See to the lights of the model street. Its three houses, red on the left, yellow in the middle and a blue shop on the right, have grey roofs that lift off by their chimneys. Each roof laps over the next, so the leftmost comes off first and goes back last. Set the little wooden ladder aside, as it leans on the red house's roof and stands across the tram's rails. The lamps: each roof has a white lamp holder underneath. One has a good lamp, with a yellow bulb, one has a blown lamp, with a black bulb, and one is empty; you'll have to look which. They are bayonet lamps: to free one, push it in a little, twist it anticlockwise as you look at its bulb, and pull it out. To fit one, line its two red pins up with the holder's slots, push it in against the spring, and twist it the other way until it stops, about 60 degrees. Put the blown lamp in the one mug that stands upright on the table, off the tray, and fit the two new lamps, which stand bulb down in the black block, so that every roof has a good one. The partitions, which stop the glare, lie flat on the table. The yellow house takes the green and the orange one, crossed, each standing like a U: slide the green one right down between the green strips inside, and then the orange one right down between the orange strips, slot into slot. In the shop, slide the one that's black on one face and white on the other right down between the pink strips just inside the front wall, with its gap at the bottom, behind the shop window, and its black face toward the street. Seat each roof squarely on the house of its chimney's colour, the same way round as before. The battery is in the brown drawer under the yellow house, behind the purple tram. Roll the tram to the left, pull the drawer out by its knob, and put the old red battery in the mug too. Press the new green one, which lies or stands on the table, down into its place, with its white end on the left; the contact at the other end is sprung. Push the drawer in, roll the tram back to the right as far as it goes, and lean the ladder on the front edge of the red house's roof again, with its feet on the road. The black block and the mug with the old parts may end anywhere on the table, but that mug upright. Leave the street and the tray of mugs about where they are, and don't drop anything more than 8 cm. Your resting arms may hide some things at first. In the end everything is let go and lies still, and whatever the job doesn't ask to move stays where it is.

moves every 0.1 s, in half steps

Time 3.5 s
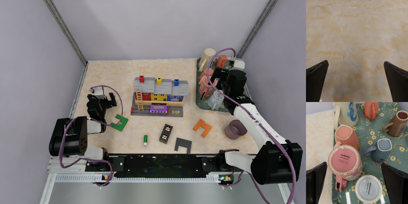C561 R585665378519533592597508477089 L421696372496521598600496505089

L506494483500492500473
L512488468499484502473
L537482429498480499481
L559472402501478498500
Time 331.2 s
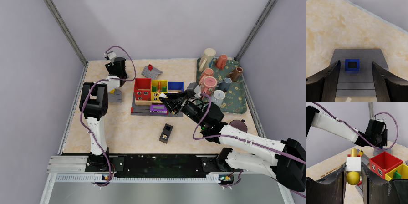C561 R503640335422473556552519583022 L426696426451535580584494554049

L490506530508500500500
L493504525508500500500
L496518507498502501500
L496534491489502501500
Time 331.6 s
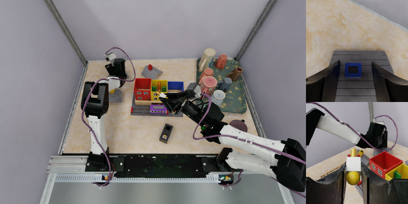C561 R503640335422473556552519583022 L425700428451535580584494554049

L499528489491502502500
L499524489491500502500
L499524489491500502500
L498522491491500502500
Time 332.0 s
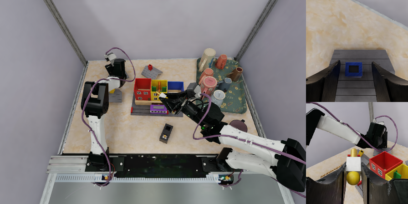C561 R503640335422473556552519583022 L425701427451536579584495554049

L498522491494500500500
L498520493
L500518494
L500518494
L500518494
L500518494
L500518494
L498518493
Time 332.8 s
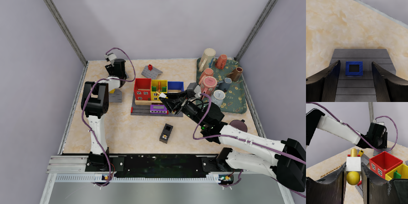C561 R503640335422473556552519583022 L424701427451537579584496554049

L500516494
L499512496
L499506498
L499504498
L499504498
L499504498
L501504498
L499504498
L499504498
L499504498
L499504498
L501504498
L501504498
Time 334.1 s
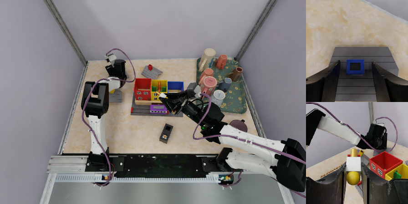C561 R503640335422473556552519583022 L424703426451538579584496554049

R517488506504510491490 L501504498498500499460
R532476510509518482490 L501504498498500499460
R561486518505530466490 L501504498498500499462
R582508527498540452490 L501504498498500499477
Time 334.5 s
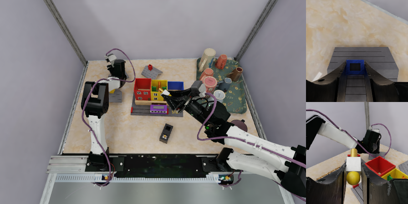C561 R508632335424472559558513581022 L424703426451538579584496554024

R597528533490548444490 L501504498498500499477
R600540536484550440490 L502504499498500499477
R565548552483542446490 L502464501506500500490
R531550564483534452490 L501426502515500500490
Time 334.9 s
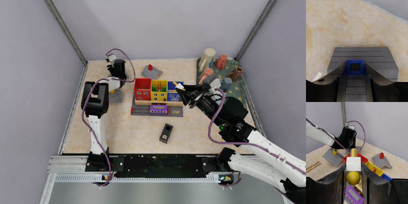C561 R521625338434482573574503568022 L424703426451538579584496554024

R500542564487522470490 L504392501522502495490
R484530556494512482490 L508358502529504491490
R488528538497508489490 L547320508541514469490
R495512526500506494490 L588286519553524446490
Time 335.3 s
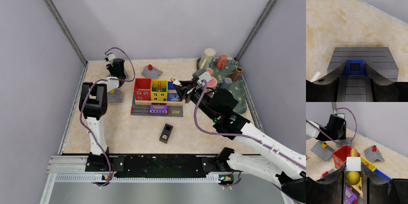C561 R518630345436492577577499564022 L426697425455538581585491551024

R492530508493502494490 L642270510558542420490
R485558496484498492490 L686270499556558405490
R485562496484498492490 L705282474547568399490
R490560499484500492490 L710294455539574396490
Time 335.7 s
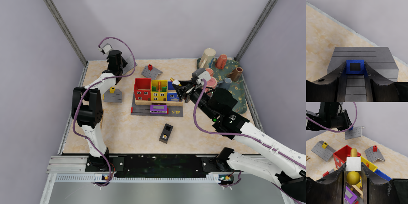C561 R518630345436493577577500564022 L446673425488533594582450528024

R492558500486500490490 L697306427530576398490
R494558500486500490490 L683308407524578401490
R494556500486500490490 L671302383521580404490
R493556502488500491490 L667290364521584404490
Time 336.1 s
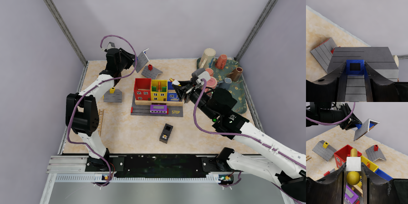C561 R517631345436493576577501564022 L468659415530527591557418505024

R493556502488500489490 L655298340515588409490
R493554502488500489490 L643308322510592412490
R493554502488500489490 L621330304502594422490
R493554502488500489490 L603348293496596429490
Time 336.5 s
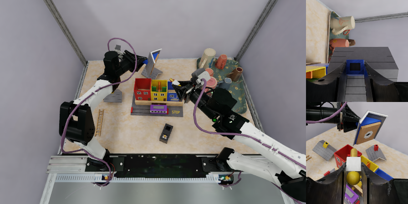C561 R517631345436493576577501564022 L486646394568514572522402498024

R494554500488500489490 L584374296494588443490
R494554500488500489490 L571394306496580451490
R496552501490500491490 L562412347504560468490
R496546501490500491490 L559422385512544478490
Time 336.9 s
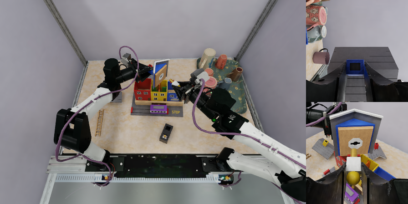C561 R517633345436495577577500564022 L496641372589505546502400506024

R496544501492502492490 L545426423519528484490
R496538501491502494490 L533432443519518489490
R496536501493502494490 L511460472516508494490
R498536501493500494490 L497484497510502501490
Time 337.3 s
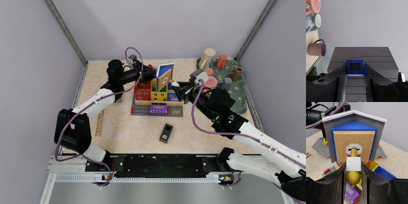C561 R517633345436496577577500564022 L501641367592503539501400506024

R498536501493500494490 L494484498510502501490
R498536501493500494490 L499480496511502499490
R498536501493500494490 L500478494513504499490
R498536501493500494490 L502476492513504497490
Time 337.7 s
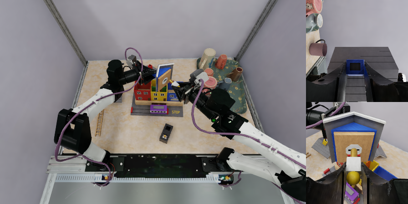C561 R517633345436496577577500564022 L500641368592504540502400507024

R498536501493500494490 L502476492513504497490
R498532501493500494490 L502476492511504497490
R498520501495500497490 L502474492511504497490
R498510499 L502474494511504497490
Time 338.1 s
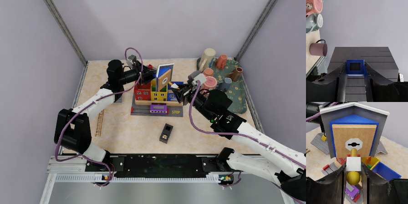C561 R517637345436499577577500564022 L500642368592505540502400507024

R500504500 L502474492511504497490
R500504500 L502474492511504497490
L502474492513504497490
L502474492513504497490
L502474492513504497490
L502474492511504497490
L502474492511504497490
L502474494511502497490
L502474494511502497490
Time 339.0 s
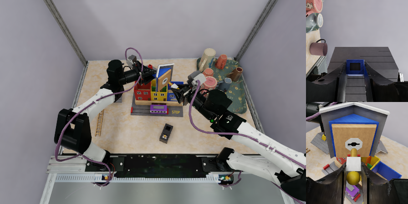C561 R517638345436500577577501564022 L500642368592505539502400507024

L502474494511502497490
L502474494511502497490
L502474494511502497490
L502474494511502497490
R497488503505496505490 L501482496509502498490
R492476506507490512490 L501490498504500499490
R489482512505488514490 L501496498
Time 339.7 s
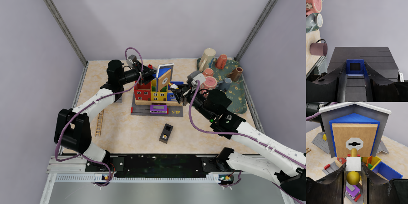C561 R516638346435500576576502565022 L500641367592504539502400506024

R487486517504486516490 L500500500500500500490
R492494516501490511490
R494498515502492509490
R495502505499496504490
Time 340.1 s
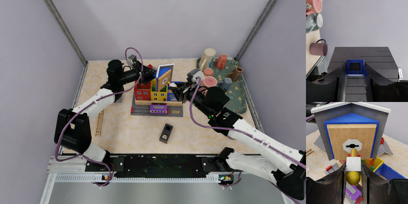C561 R515640349433499574574505567022 L500641367592504539502400506024

R494508498498498499490
R495504497
R497502497
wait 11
L513500489500504500490
L526500478500508500490
L532500471500510500490
L535498468500512500490
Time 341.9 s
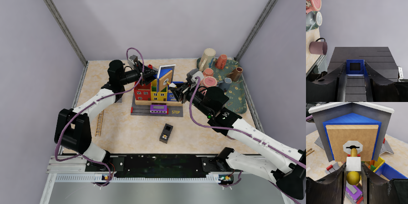C561 R515640348432500574573506568022 L502641366593504537502400506024

L532500471500510500490
L525500475500508500490
L525500475500508500490
L523500475500508500490
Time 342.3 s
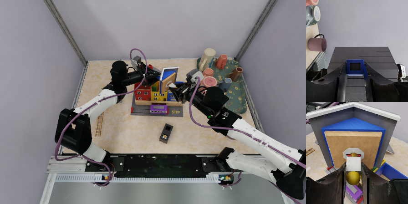C561 R515640348432500573573506568022 L506641363594504534502400505024

L522500477500508500490
L522500477500508500490
L525500474500510500490
L528500470500510500490
